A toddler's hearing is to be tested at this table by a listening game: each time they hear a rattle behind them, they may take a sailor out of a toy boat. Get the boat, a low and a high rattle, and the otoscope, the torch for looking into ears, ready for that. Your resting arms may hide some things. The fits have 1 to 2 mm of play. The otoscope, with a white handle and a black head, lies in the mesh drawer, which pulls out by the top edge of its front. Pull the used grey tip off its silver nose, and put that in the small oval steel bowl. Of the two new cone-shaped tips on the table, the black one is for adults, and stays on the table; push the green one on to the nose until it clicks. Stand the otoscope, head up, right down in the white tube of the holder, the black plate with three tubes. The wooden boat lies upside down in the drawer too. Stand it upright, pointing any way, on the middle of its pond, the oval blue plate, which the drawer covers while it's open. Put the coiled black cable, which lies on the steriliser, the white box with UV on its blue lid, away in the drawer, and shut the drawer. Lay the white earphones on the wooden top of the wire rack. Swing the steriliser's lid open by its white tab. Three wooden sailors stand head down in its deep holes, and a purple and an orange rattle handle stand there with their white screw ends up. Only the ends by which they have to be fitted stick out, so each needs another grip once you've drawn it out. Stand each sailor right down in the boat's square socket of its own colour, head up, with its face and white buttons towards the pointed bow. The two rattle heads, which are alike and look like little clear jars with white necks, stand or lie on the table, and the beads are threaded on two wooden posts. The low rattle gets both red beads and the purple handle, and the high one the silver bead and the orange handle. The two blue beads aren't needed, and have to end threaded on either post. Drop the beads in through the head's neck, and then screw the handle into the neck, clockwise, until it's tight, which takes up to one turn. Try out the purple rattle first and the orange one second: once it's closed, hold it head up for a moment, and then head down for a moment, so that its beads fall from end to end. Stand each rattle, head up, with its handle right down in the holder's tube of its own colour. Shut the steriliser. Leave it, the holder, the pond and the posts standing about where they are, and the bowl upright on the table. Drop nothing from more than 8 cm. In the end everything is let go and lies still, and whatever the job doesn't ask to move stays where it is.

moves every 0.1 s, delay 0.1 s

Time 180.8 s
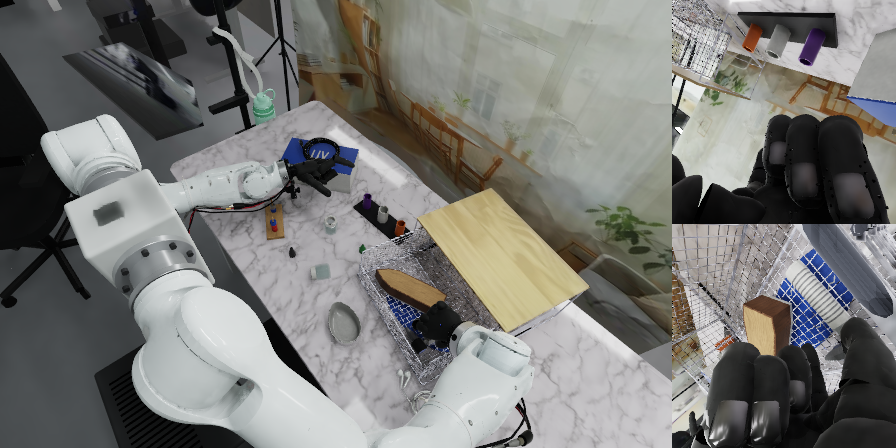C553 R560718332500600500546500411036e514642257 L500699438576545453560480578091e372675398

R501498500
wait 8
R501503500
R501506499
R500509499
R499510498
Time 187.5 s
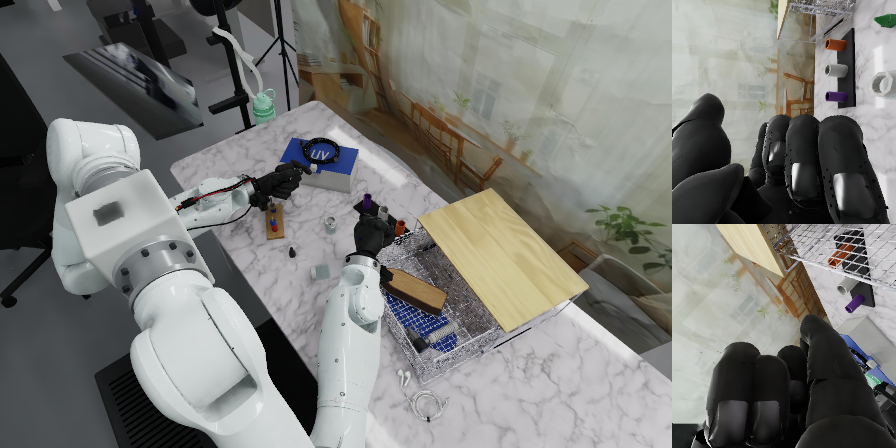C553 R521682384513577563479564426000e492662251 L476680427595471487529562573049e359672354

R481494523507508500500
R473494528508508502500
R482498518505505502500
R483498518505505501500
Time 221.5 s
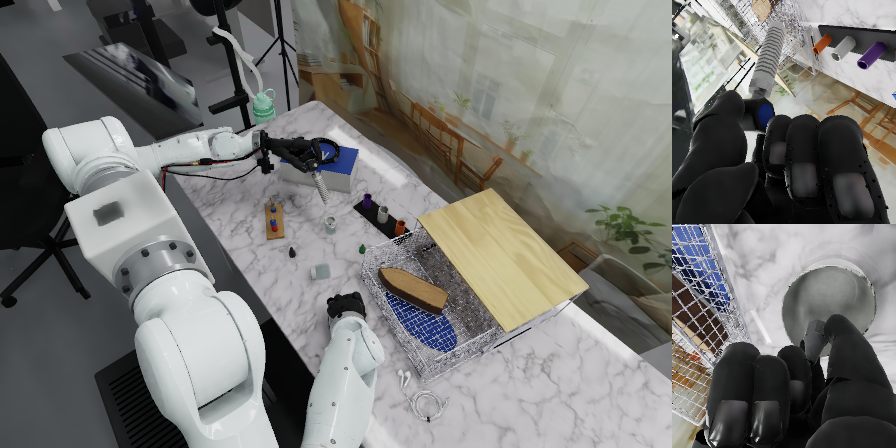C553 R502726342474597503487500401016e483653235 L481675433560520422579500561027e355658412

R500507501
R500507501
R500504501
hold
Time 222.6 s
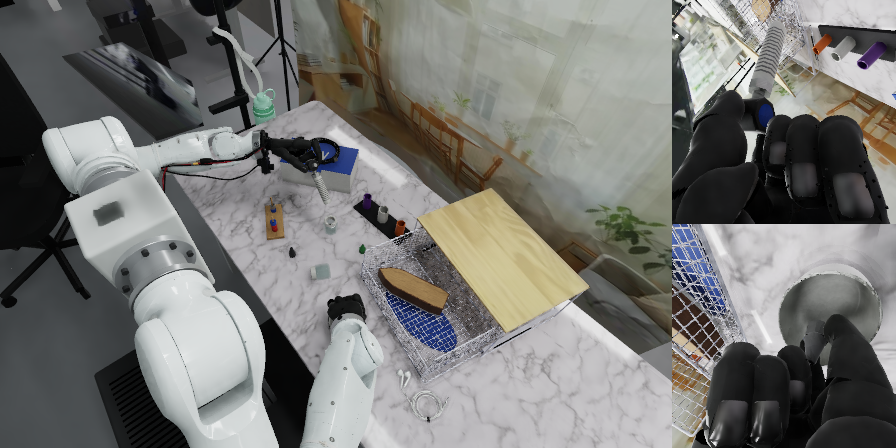C553 R502728343475597504487500401023e483654236 L481675433560520422579500561027e355658412

hold
hold
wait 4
R500485500
R500470501
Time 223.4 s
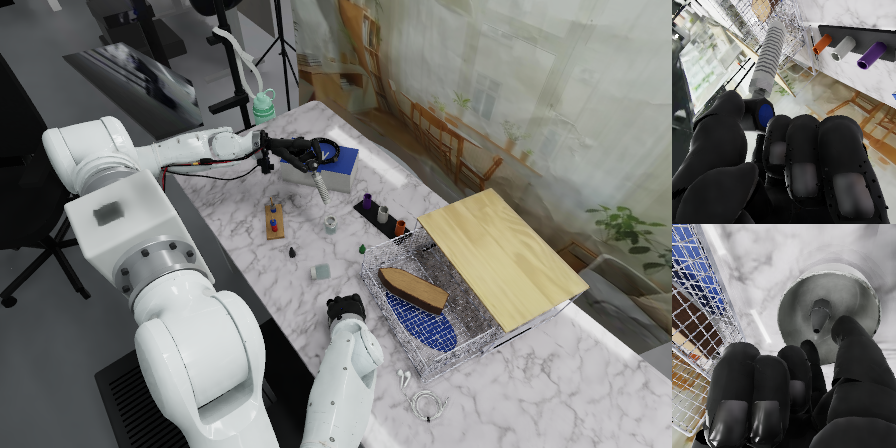C553 R502727342474597503487500401025e483655236 L481675433560520422579500561027e355658412

R499460514498504498500
R497458525496509496500
R496464535498510496500
R497474537498510496500
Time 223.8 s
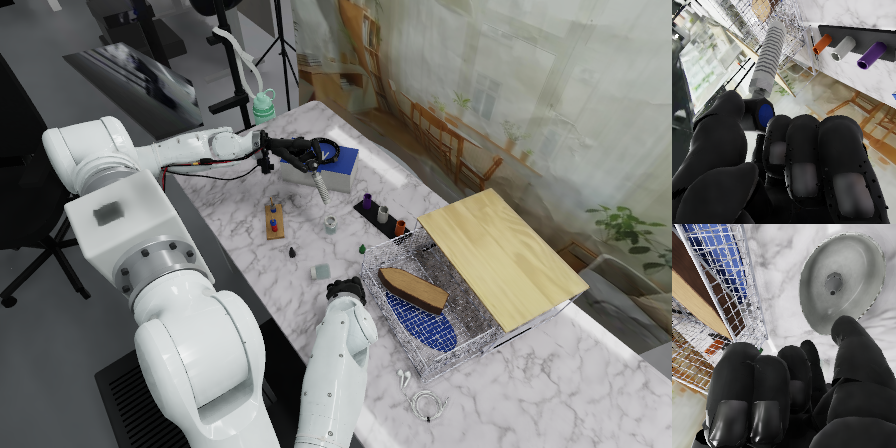C553 R502712350480598499476495403025e483658240 L481675433560520422579500561027e355658412

R496480537498510497500
R496486525500505498500
R499491526502506501500
R503493531501510502500
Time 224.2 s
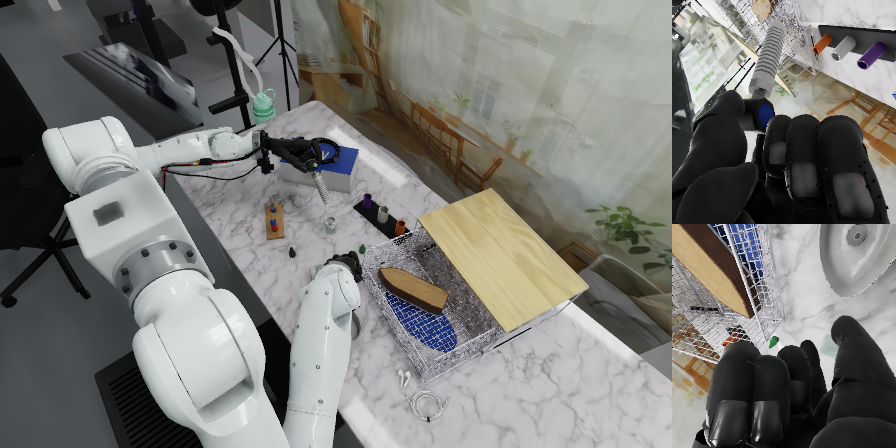C553 R501707360482598499466493406025e481667251 L481675433560520422579500561027e355658412

R502491538502511502500
R501494524502507501500
R501496524503507502500
R505497530503510504500
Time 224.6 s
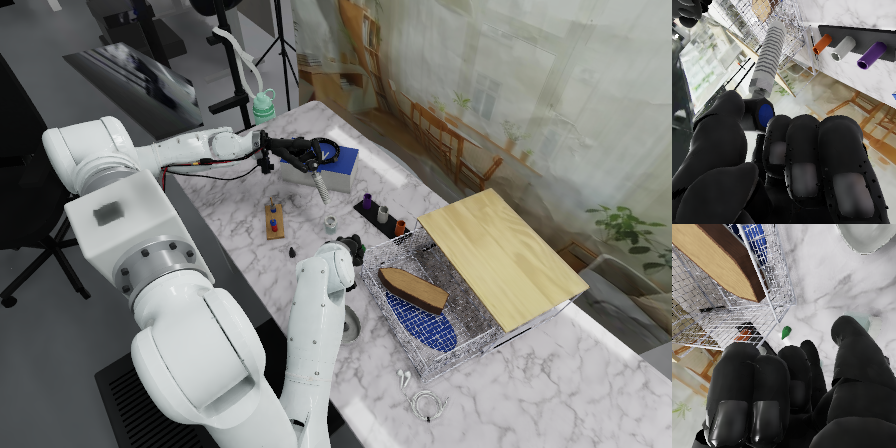C553 R502705372480598504453494412025e479675266 L481675433560520422579500561027e355658412

R504495536504511504500
R506498536504512503500
R505501536504512504500
R506502533503511503500
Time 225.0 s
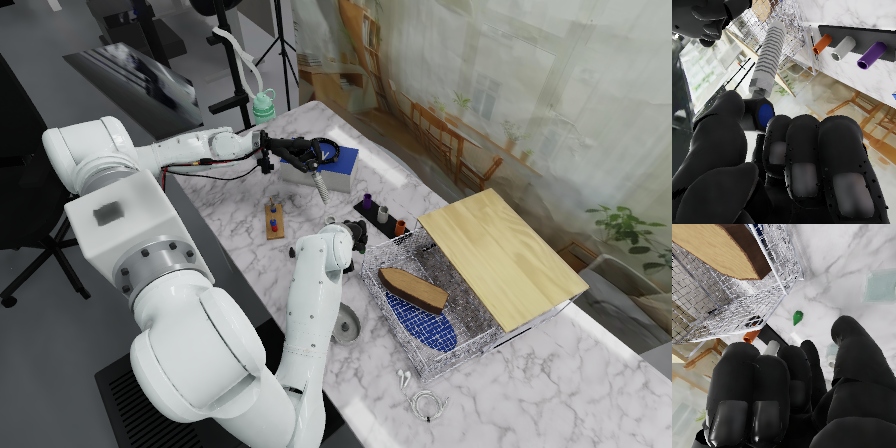C553 R504704385477597513440496420025e476678278 L481675433560520422579500561027e355658412

R509508531502511502500
R511514530502512501500
R512517529502512501500
R512523523500510500500
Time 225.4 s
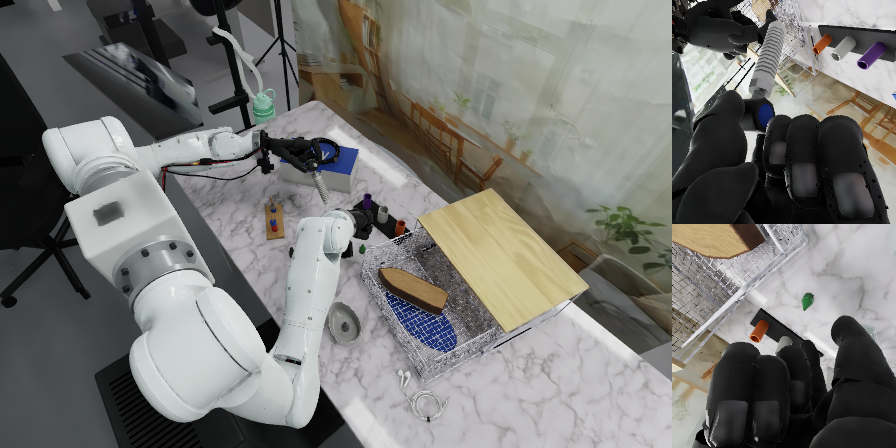C553 R509708399479595521425498433025e474679291 L481675433560520422579500561027e355658412

R513525515499508499500
R511524510499506499500
R509519508499505499500
R505511505499503500500
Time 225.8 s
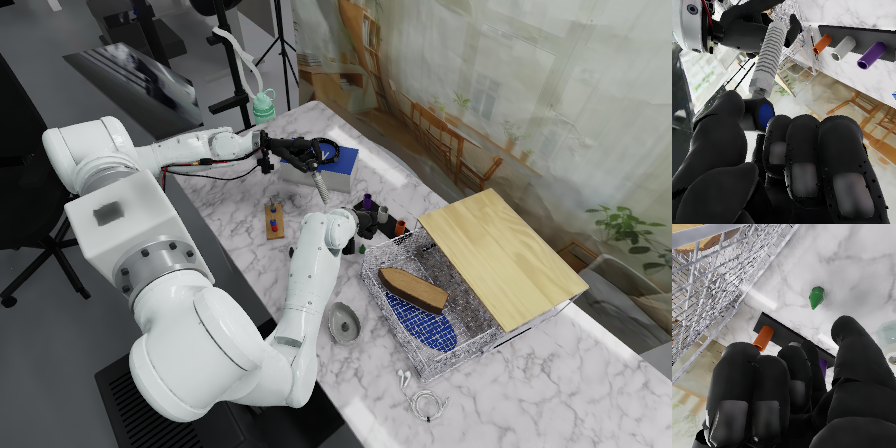C553 R514717404483596522419499441025e473678298 L481675433560520422579500561027e355658412

R504509503500502500500
R505510503500502499500
R504511501499502499500
R503508501
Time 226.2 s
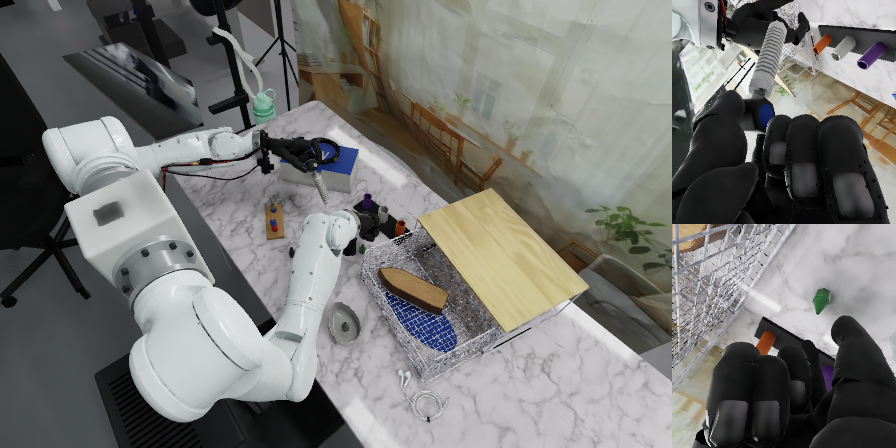C553 R516721405485596522417500444025e473678300 L481675433560520422579500561027e355658412

R503506502500502500500
R503506502
R503506502499501499500
R503507501499502499500
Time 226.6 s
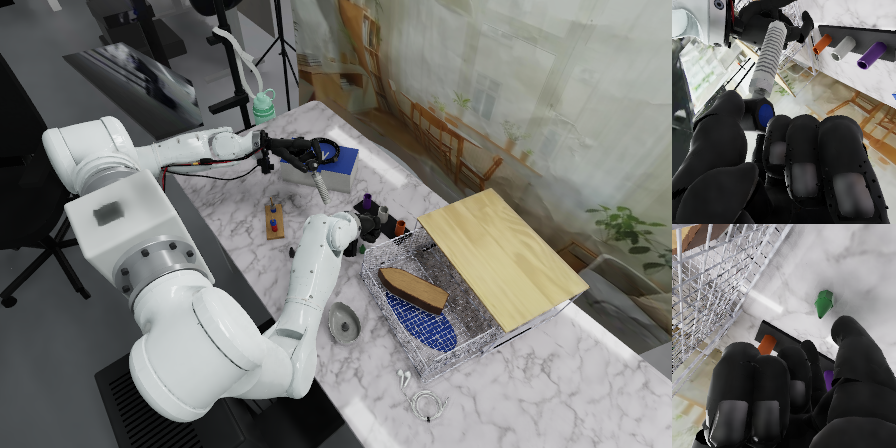C553 R518724405486597522416500445025e473678301 L481675433560520422579500561027e355658412

R501504501
hold
hold
hold
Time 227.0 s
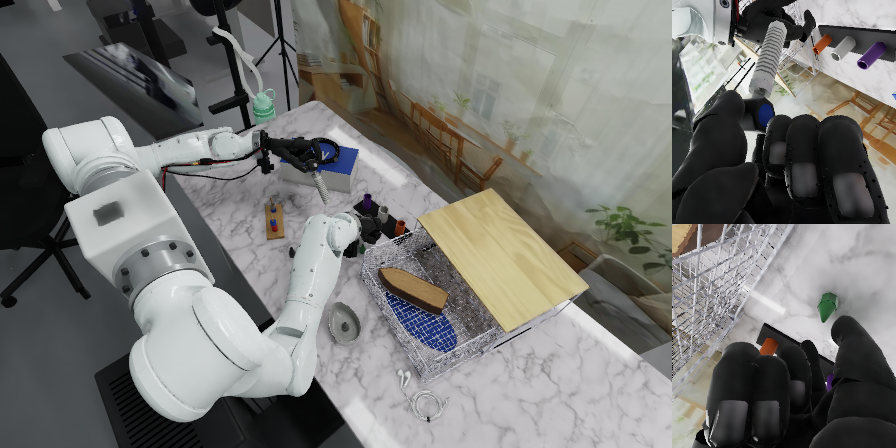C553 R518724405487597522416500446025e472678302 L481675433560520422579500561027e355658412

R498509500500500500507
R497517499500500501507
R497515498
R497514498
R498513500
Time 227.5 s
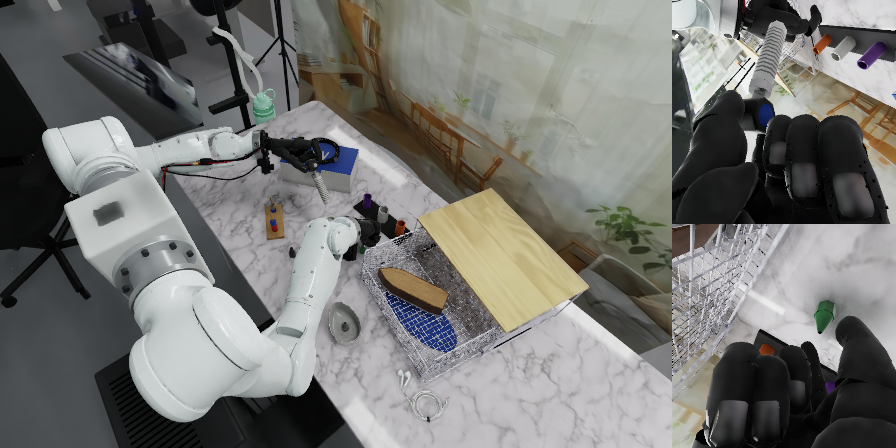C553 R518729406487597522416501446030e472678302 L481675433560520422579500561027e355658412

R498514499
R498509499
R498507499
R498508499
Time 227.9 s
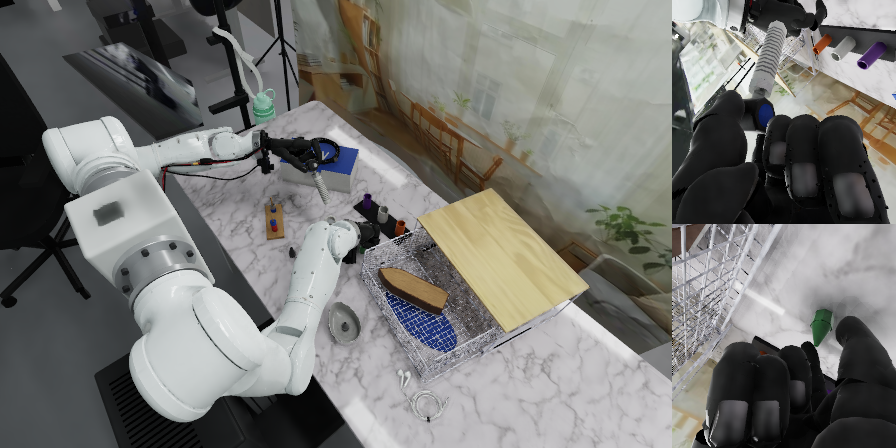C553 R518733406487597522416500446030e472678302 L481675433560520422579500561027e355658412

R498509499
R498509499
R498509499
R499507499
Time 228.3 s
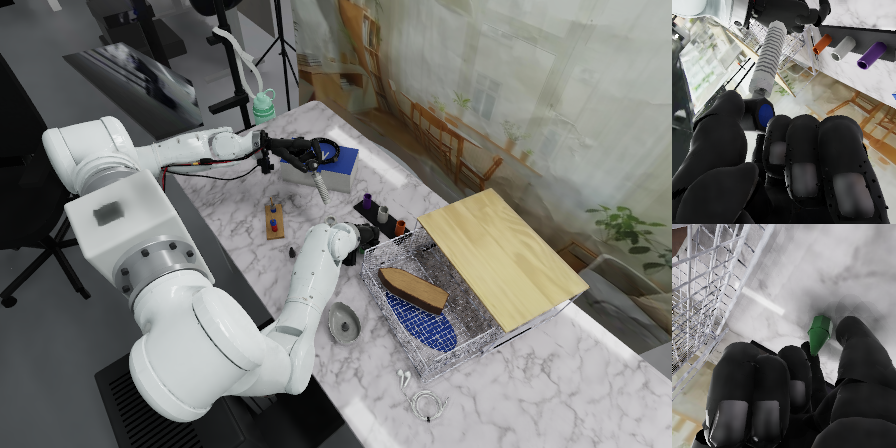C553 R518736405487597522416500446030e471678303 L481675433560520422579500561027e355658412

R499503500
hold
hold
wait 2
R500500500500500500467
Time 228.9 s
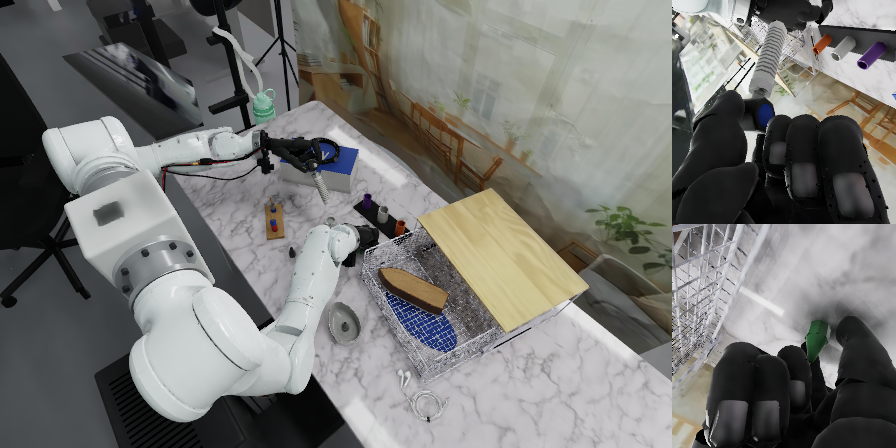C553 R517737405486597522416500446030e471678303 L481675433560520422579500561027e355658412

R500500500500500500467
R500500500500500500488
R500500500500500500488
R500500500500500500488
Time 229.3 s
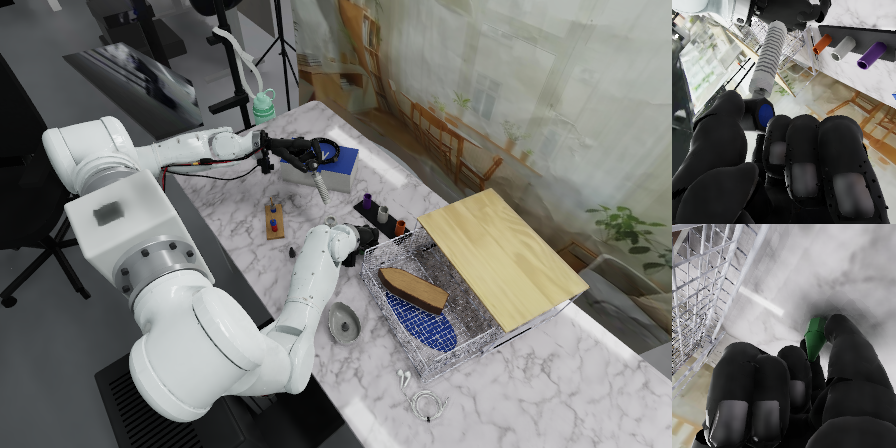C553 R517737405486597522416500446016e471678303 L481675433560520422579500561027e355658412

R500500500
hold
R500500499
R500500499
R499486500
R498471500502500501490
R492458504506502503490
R488454504509504505490
R483452507512504507490
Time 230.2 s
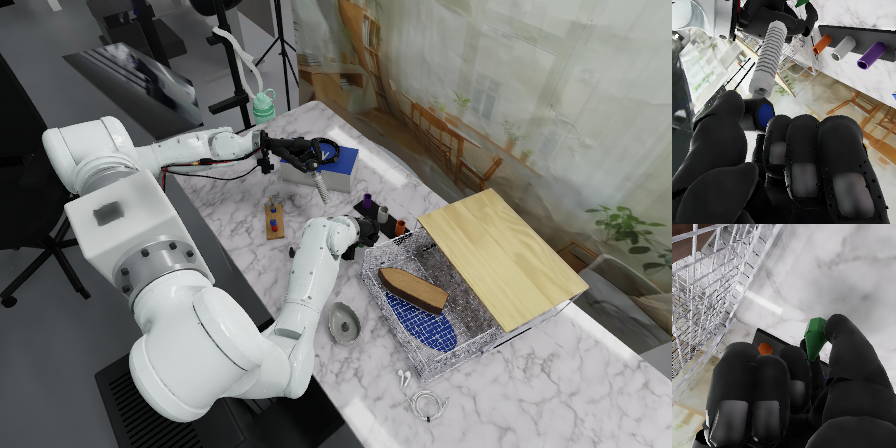C553 R515722406482594528414499449016e470678301 L481675433560520422579500561027e355658412

R480453507514505509490
R479453508515505510490
R479452508515505510490
R480450508516502509490
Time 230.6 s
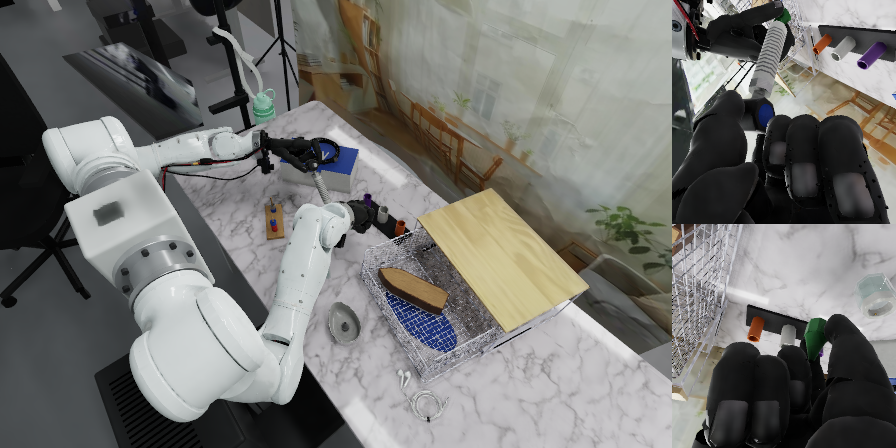C553 R507703409472584548411496455016e465679299 L481675433560520422579500561027e355658412

R480450508516500509490
R483450508515498508490
R484449509515496507490
R486449509515494505490
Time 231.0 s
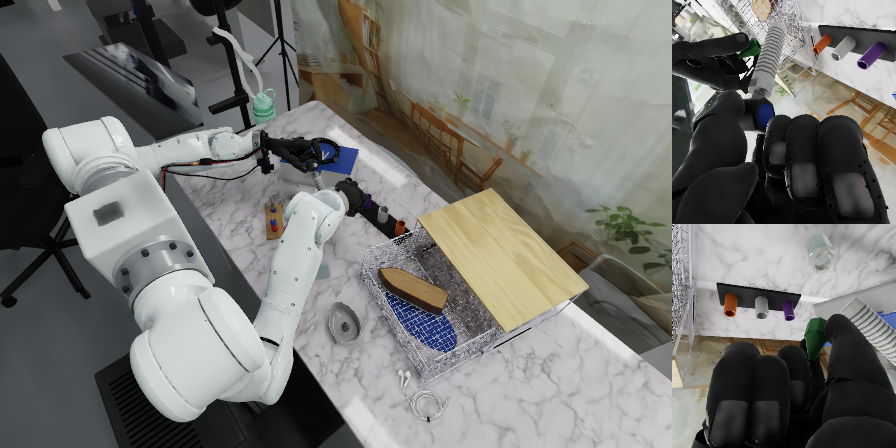C553 R499684413462569562413495452016e461679300 L481675433560520422579500561027e355658412

R486449509515492505490
R487452510515492505490
R488454511515493504490
R491475510509496502490
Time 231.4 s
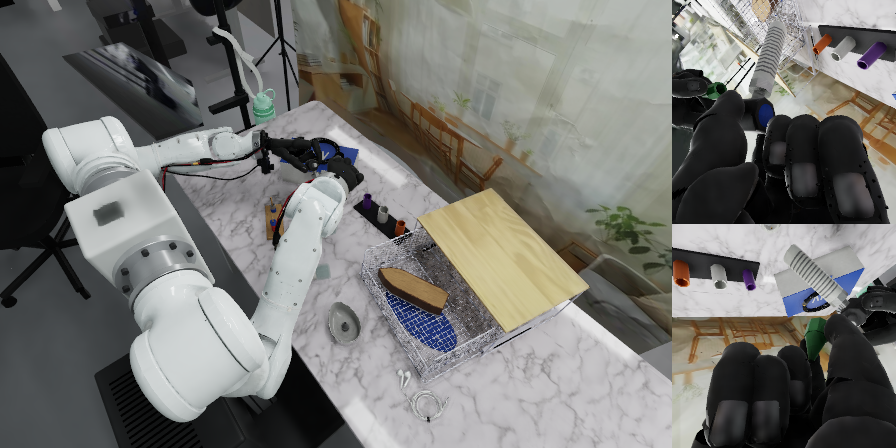C553 R492663417448549570420500440016e459679303 L481675433560520422579500561027e355658412

R495494508503499500490
R495503507
R495502506501500500490e506500498
R495502506e507501497
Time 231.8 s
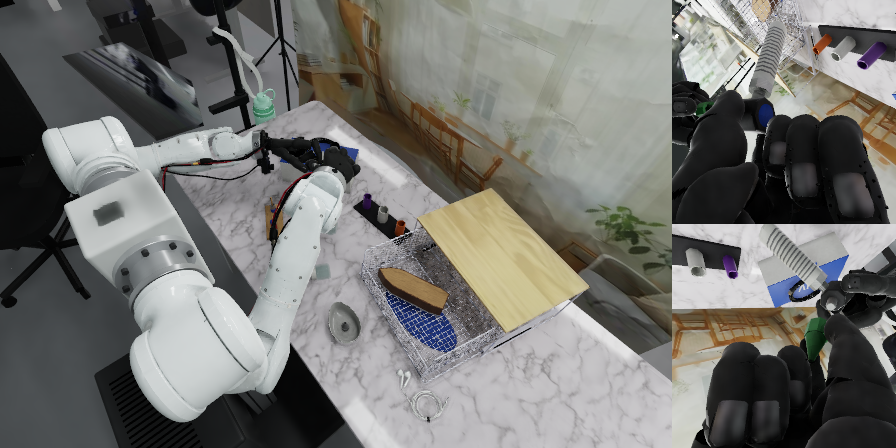C553 R490661420447546571420501440016e459679304 L481675433560520422579500561027e355658412

R495503505501499500490
R495503505
R497502503
R498501501
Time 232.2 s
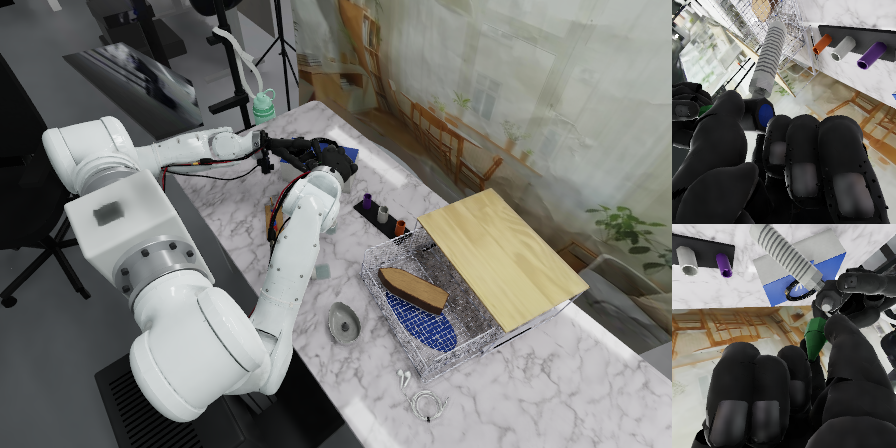C553 R489662422446545571421502439016e460679303 L481675433560520422579500561027e355658412

hold
hold
R498502502501500500490
R496504504502501500490
R495506504502501500490
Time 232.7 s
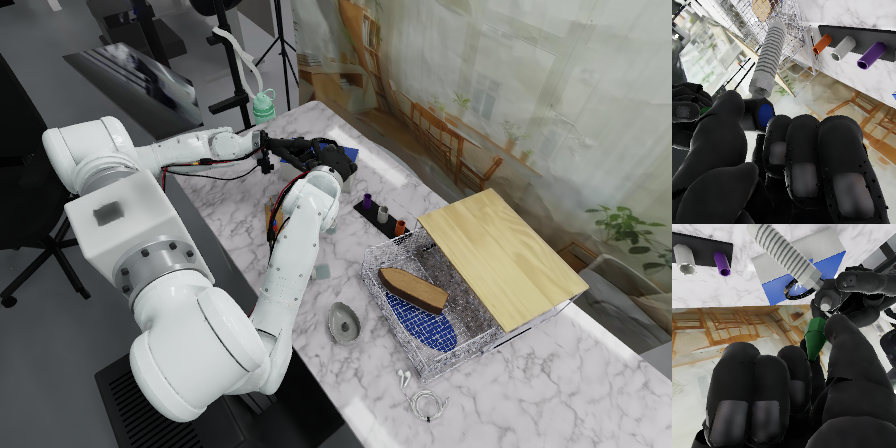C553 R488662423447544573420503440016e459679303 L481675433560520422579500561027e355658412

R495507503502501500490
R496507503502502500490
R496506503
R495506504502501501490e501501496
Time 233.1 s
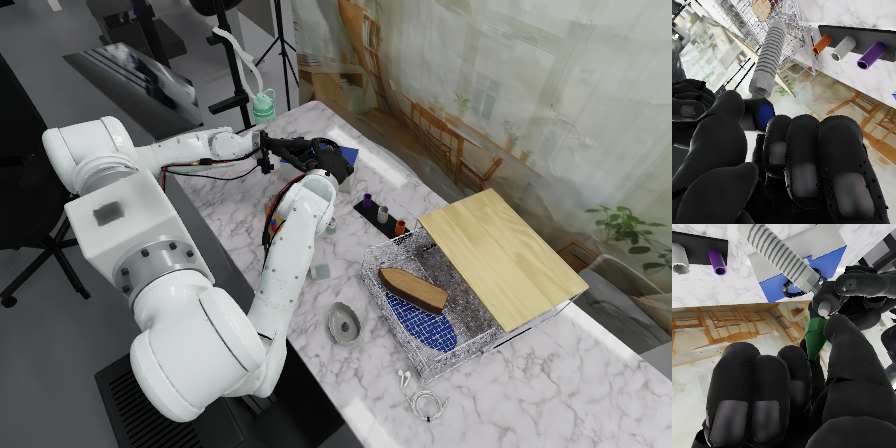C553 R487664424448542575419505442016e457679302 L481675433560520422579500561027e355658412

R496505504503502500490e501501495
R496507503
R495507503501501500490
R496506504
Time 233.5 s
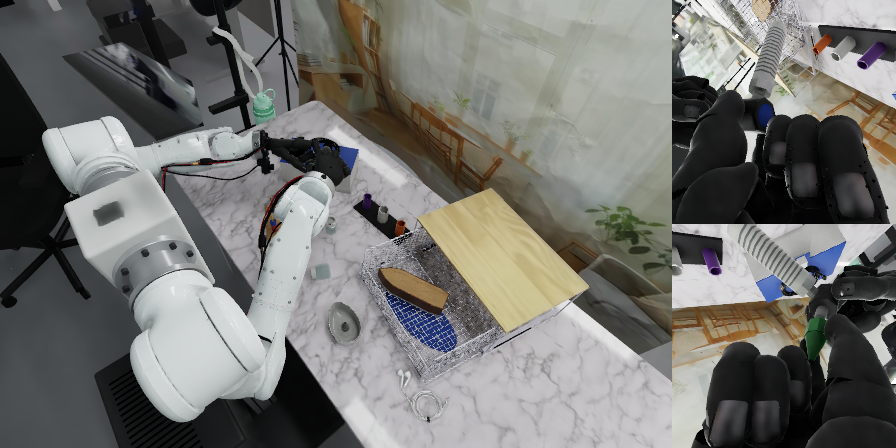C553 R486665426450539577418506443016e457679301 L481675433560520422579500561027e355658412

R495507504
R496506504
R496506504
R496506504
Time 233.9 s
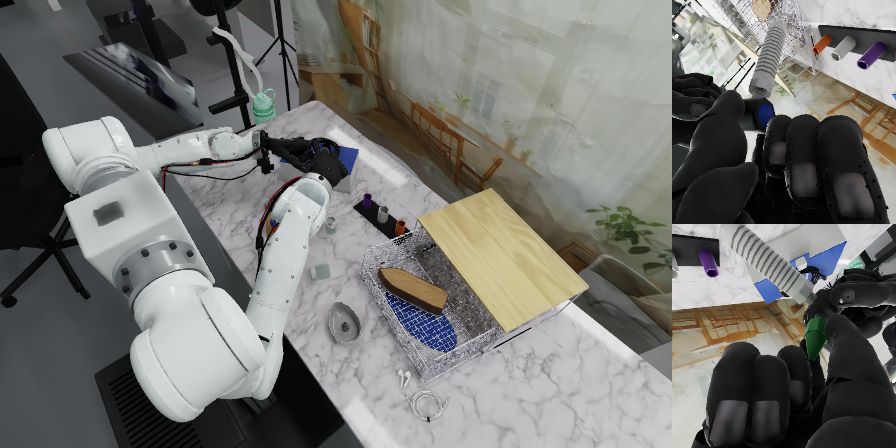C553 R484667427450538578417507444016e456679301 L481675433560520422579500561027e355658412

R496506504e505500499
R495506504e506500499
R495506504
R496506504
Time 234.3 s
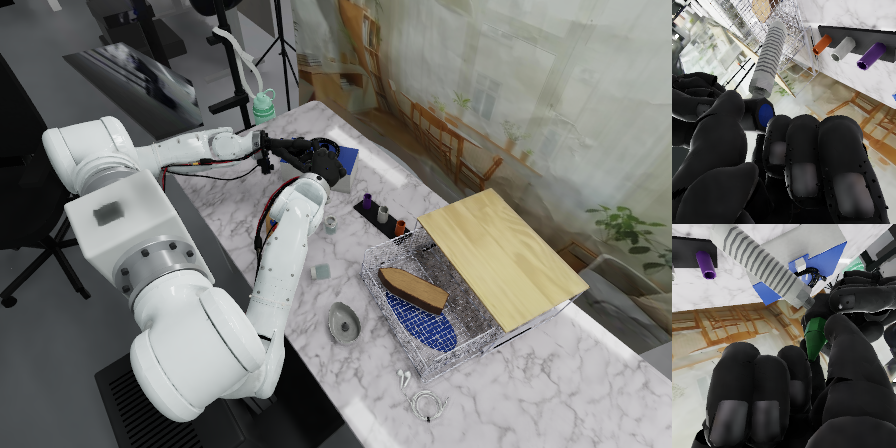C553 R483669429451538578417507444016e457679301 L481675433560520422579500561027e355658412

R497504502
R497503501
R497503501
R497503501
R497503500
R497503500
R497503500
R497503500
R497503500500499500522
R497503500500499500522
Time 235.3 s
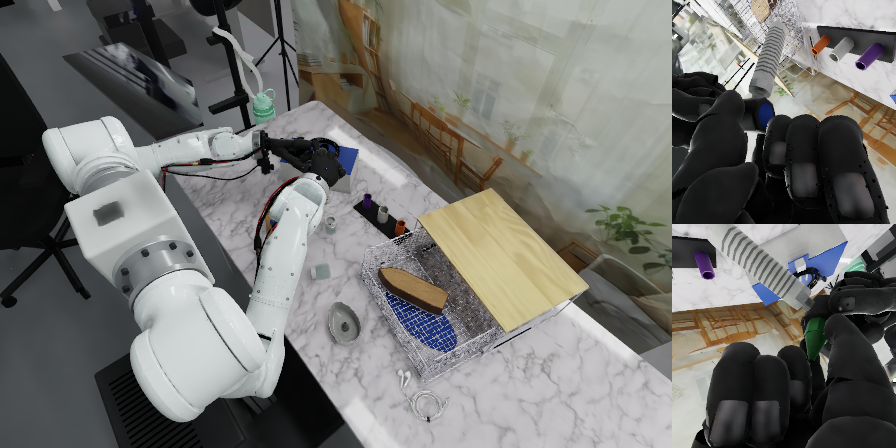C553 R483669430451538578417508444017e457679302 L481675433560520423579500561027e355658412

R497503500499499501513
L500503502
L500502502
L500502501
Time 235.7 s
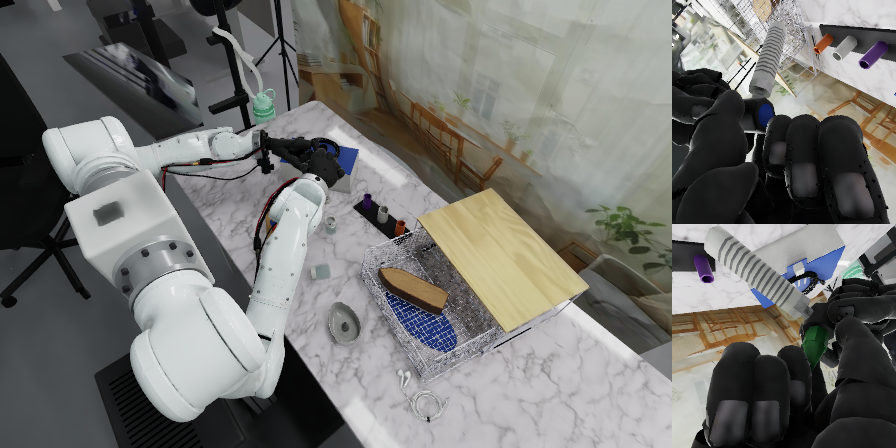C553 R482670429450538577418506444030e457679301 L482675433560520422579500561027e355658412

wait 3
R506491492
R512482484
R518482477499500497500 L510510503503497503490
R521485473497499496500 L519519505506494507490
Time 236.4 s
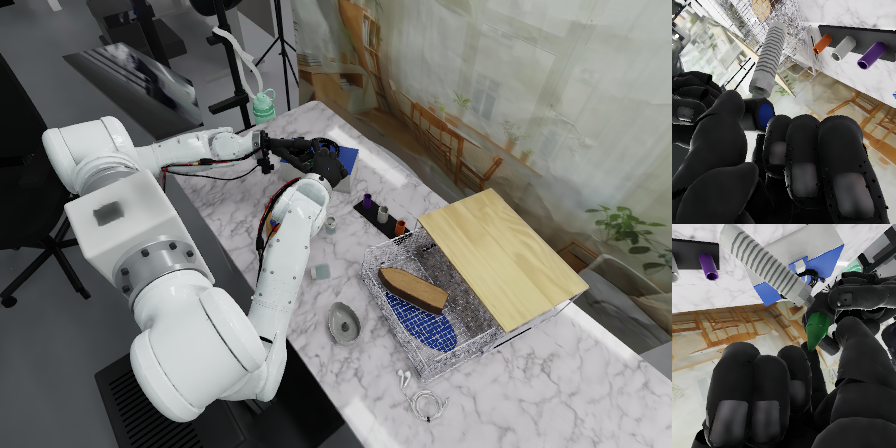C553 R486666424449540577418506443030e460680299 L483677434561524424578501562027e356659412

R522495471495498494500 L524520505506494507490
R523503471493498492500 L525519504506494506490
R522508470492497491500 L525519505507493506490
R514503482496498494500 L516510502504496504490
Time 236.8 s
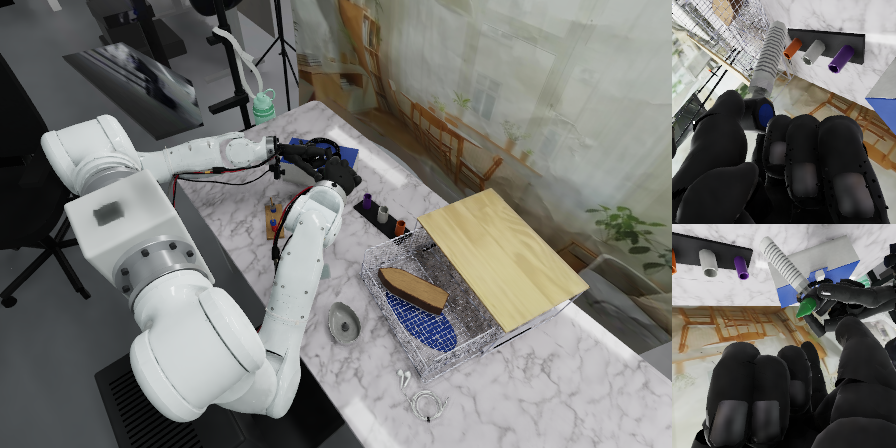C553 R494667413451551570421508439030e466680292 L492687437564538434571503570027e362663412

R514504481495499495500 L516509502503496504490
R516507475493497493500 L521516505506494506490
R523507470492497491500 L525518503506494507490
R516504481495499494500 L517510501504496504490
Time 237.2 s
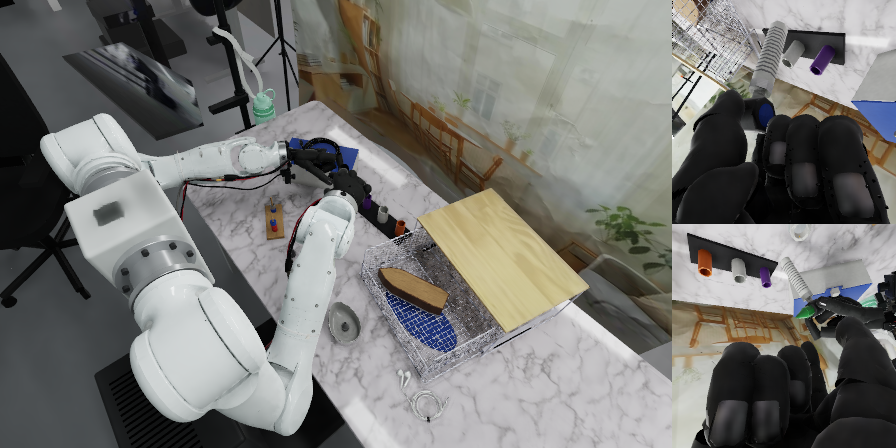C553 R499670405453560564424509435030e471680287 L499693438565547440566504575027e368665412

R515504481495499494500 L518505500504496504490
R517508475493497493500 L523506502505494506490
R523510471491497492500 L528504499506493506490
R515506481494498494500 L519501498504496504490
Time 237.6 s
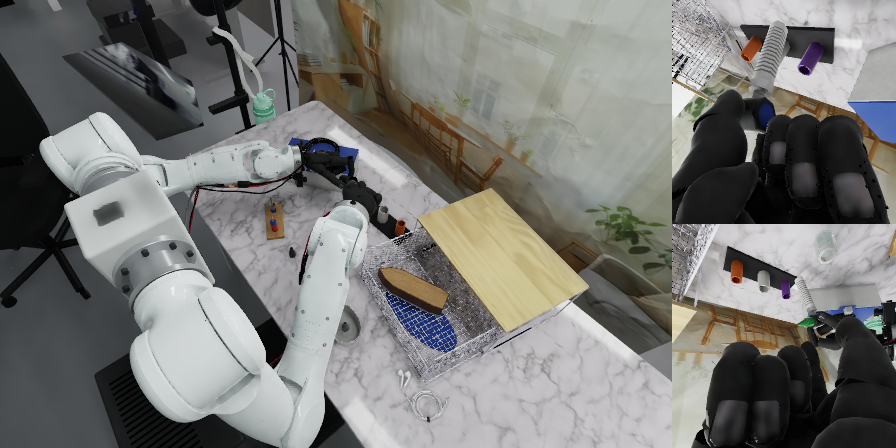C553 R507674394457572555428510431030e477678279 L508697440566558452557503582027e377668412

R516506483495498494500 L519496496503496504490
R519511478493497493500 L524495499505493506490
R525514474491497491500 L531491494505492506490
R516509483494499495500 L520492495503496503490
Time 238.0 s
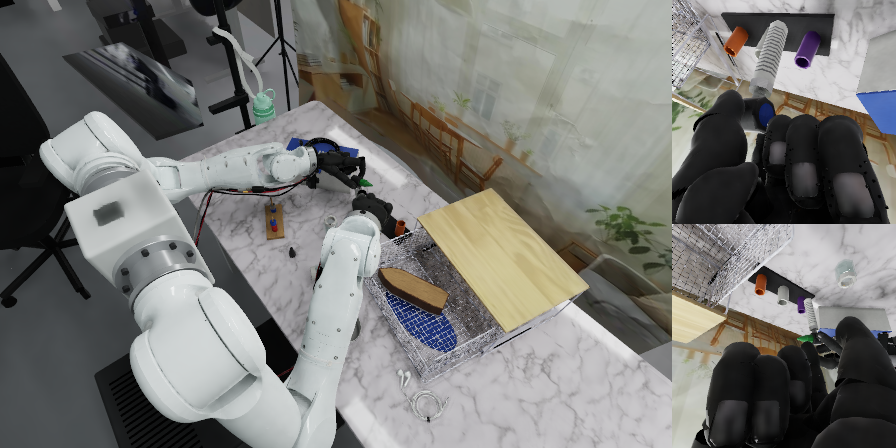C553 R514678386462580546433510427030e482675273 L517696440564567462548503587027e386669412

R517511485494499495500 L521487494503496503490
R521515483493497493500 L525486496505492506490
R526518479491497491500 L534478490505492505490
R517511487494498494500 L522485493503496503490
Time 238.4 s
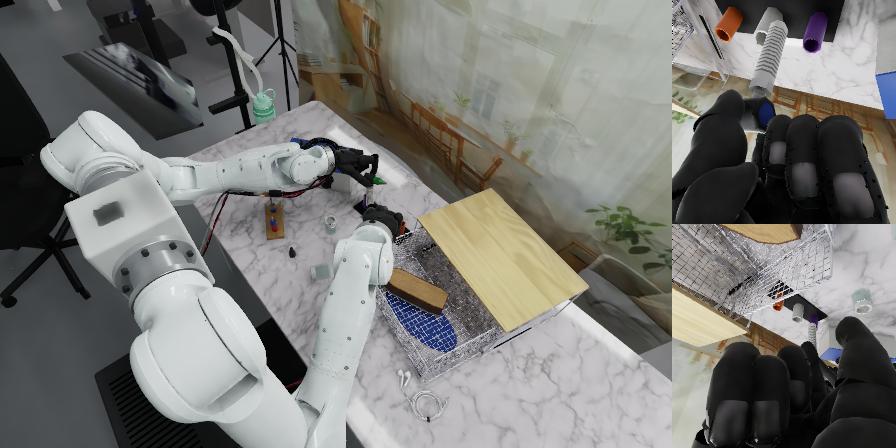C553 R520682381467586538436509424030e485673269 L524692439563572471540502591027e396669412

R517512489495498495500 L518489495502497503490
R522517487493497493500 L518495498503494505490
R528522483491498491500 L524491493504494504490
R518513489494498494500 L516493495503496502490
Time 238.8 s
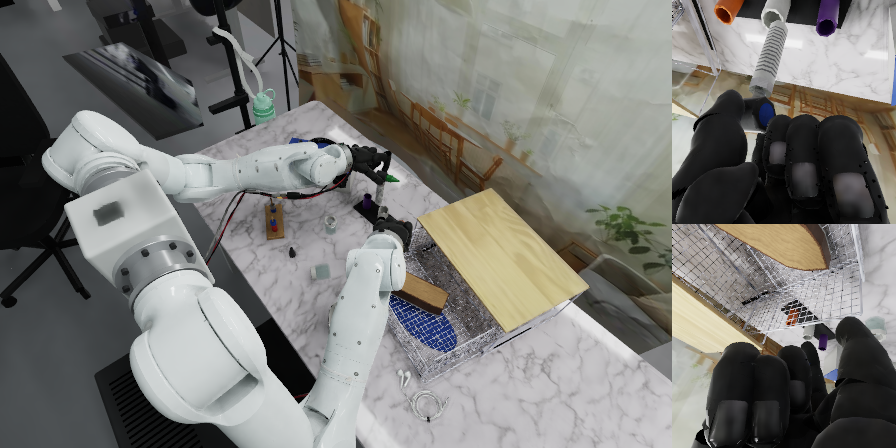C553 R530690375476593528440508421030e490670265 L533688437560578480532499595027e408667412

R516514491494498495500e511492494 L509503497e511504488
R522519490493497493500 L504514500501499501490e506508484
R527524486491497492500 L503521497
R518515491494498495500 L502513499
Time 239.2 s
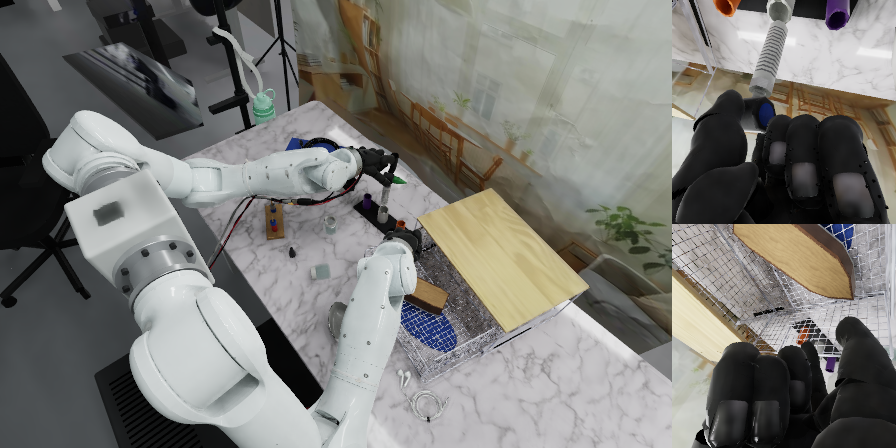C553 R538697371484597518444506417030e494667263 L536692436559579483530498595027e413667408

R517515491494498495500 L500504500
R520517490493497493500
R521519489492498494500 Le502504492
R517514492494498495500 Le502504491
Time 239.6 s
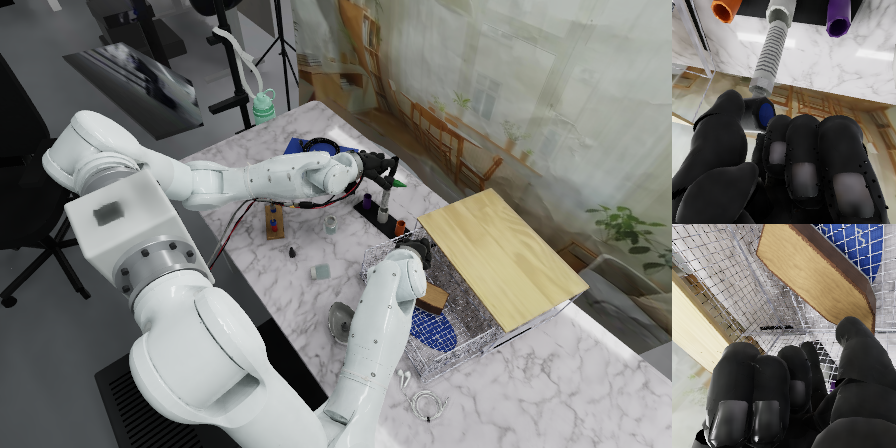C553 R545704367491599509447503415030e496665262 L537693437559579484530497595027e414668407

R511508495497499496500 L500502498
R509507496497499497500
R508507496497499497500
R509507496497499497500
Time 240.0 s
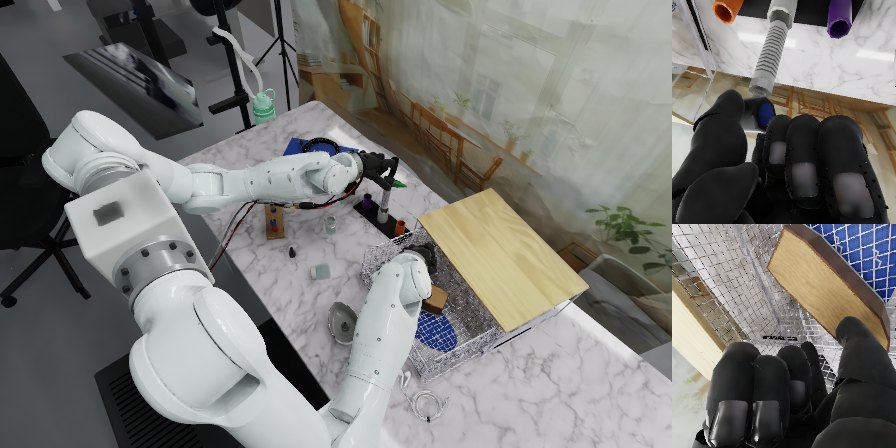C553 R549707366496600505449502414030e498664263 L537693436559579483530498595027e414669405

R507505496498499498500
R507504496498499498500 Le502503491
R507504497498499498500 Le503504491
R506504497498499498500
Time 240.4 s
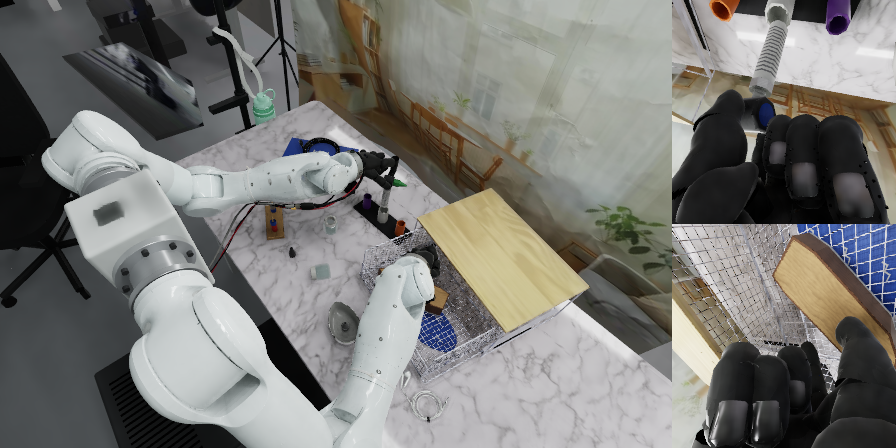C553 R551710365498600502450501413030e498664263 L537693436559579483530498595027e414670404

R506504497498499498500
R504503498
R503501499
R502499499
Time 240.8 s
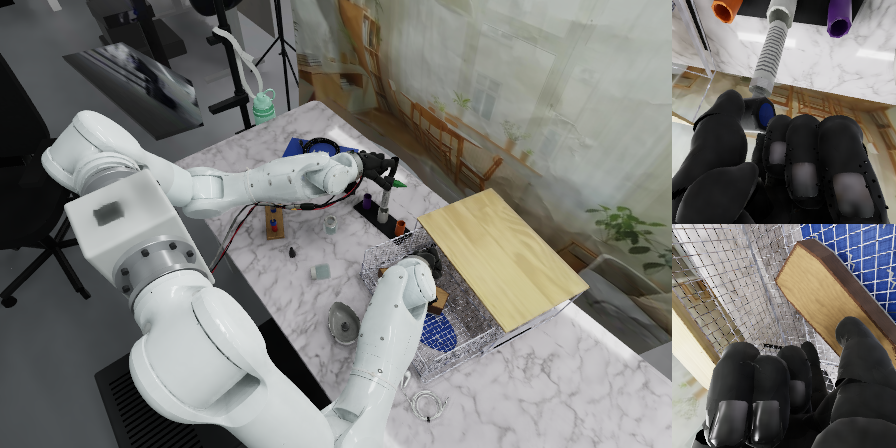C553 R553711364499600501451500413030e499663263 L537693436559579483530498595027e414670403

R502499499
hold
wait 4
L500503500499500500490
L500505499
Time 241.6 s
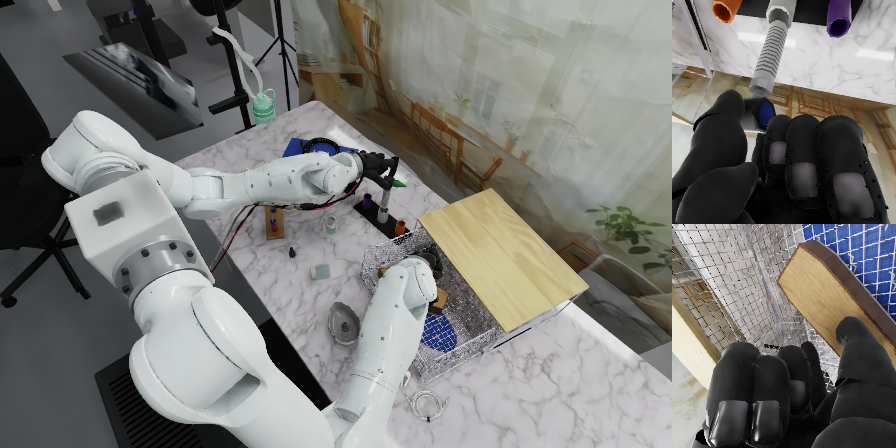C553 R553711364500600500451500413030e499663263 L537693436559579482530499595027e414670403

L500505499
L501505499499500499490
L501505499
L500506500
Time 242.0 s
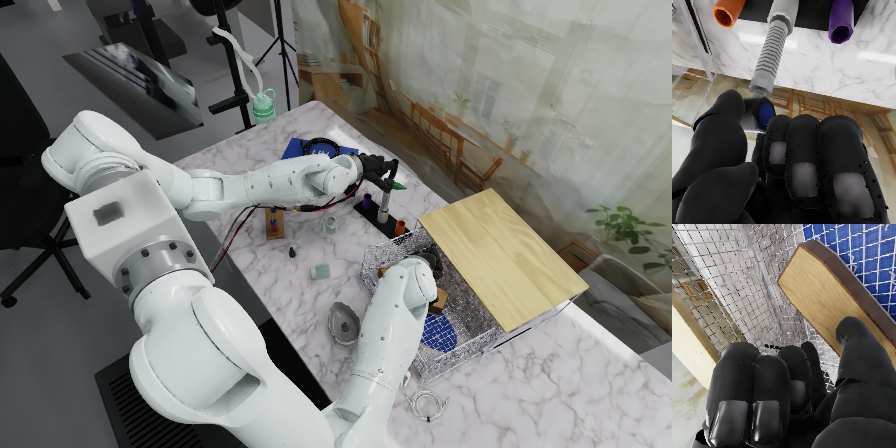C553 R553711364500600500451500413030e499663263 L537696436559578481530500595027e414671402

L500506500
L500507500
L500507500
L500506500
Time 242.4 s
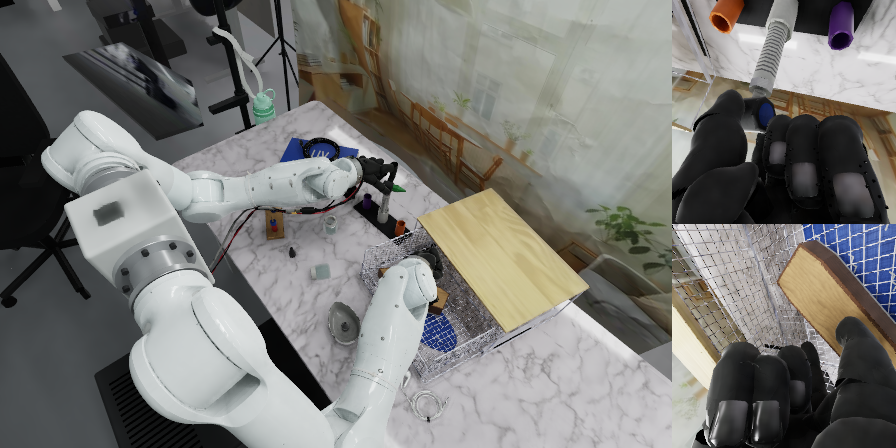C553 R553711364500600500451500413030e499663263 L537698435560578481530500595027e414671401

L500506500e501503493
L500506500e501503492
L500506500
L500506500
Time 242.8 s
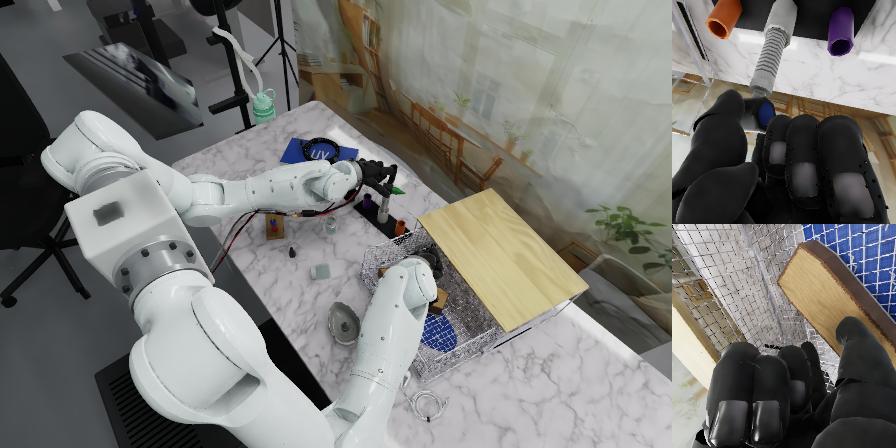C553 R553711364500600500451500413030e499663263 L537701435559578481530500595027e414672399

L500506500
L500505500
L500505500
L500506500
